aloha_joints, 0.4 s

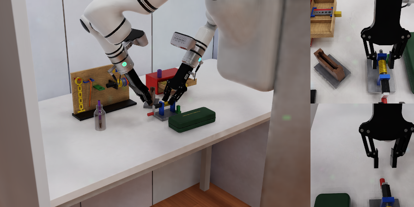R joints 48 101 -135 -65 -93 -46 123, 335 26 60, 4 59 -81, 100 -7 0, 27. L joints -39 -95 108 61 99 77 -104, 340 121 83, -4 -50 -87, -100 7 0, 26. Camera -631 852 578, 72 -57 -39, -62 -78 0
[-0.677, -1.655, 1.883, 1.059, 1.733, 1.344, -1.820, 0.39, 0.844, 1.759, -2.359, -1.126, -1.615, -0.805, 2.151, 0.41]

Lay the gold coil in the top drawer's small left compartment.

[-0.677, -1.655, 1.883, 1.059, 1.733, 1.344, -1.820, 0.39, 0.856, 1.798, -2.362, -1.074, -1.616, -0.794, 2.125, 0.42]
